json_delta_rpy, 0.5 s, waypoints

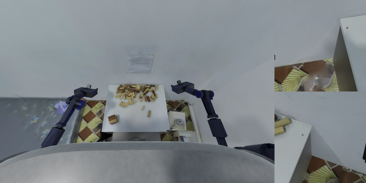R 546 -373 210, 69 16 -71, 31 -95 8, 67. L 510 408 198, 70 -8 -71, -16 -99 -4, 68. Base. Head 0 63. Camera 94 -1 964, 45 -1 -89, -1 -100 1

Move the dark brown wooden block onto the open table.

{"right": {"position": {"x": -22.5, "y": 84.7, "z": -32.1}, "rotation": {"roll": -7.7, "pitch": 8.9, "yaw": 30.0}, "grip": 0.80}, "left": {"position": {"x": -81.1, "y": -52.7, "z": -7.6}, "rotation": {"roll": 1.7, "pitch": 4.4, "yaw": -18.2}, "grip": 0.81}, "head": {"pan": 0.0, "tilt": -0.2}}
